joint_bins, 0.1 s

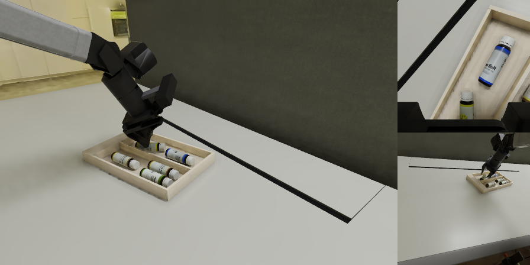R joints 7 154 130 -37 9 53, 595 78 40, 49 -9 -87, -67 -67 -30, 37. Camera 308 -485 349, 57 70 -43, 77 -64 -1

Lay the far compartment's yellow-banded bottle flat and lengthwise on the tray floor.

128 129 127 130 128 128 132
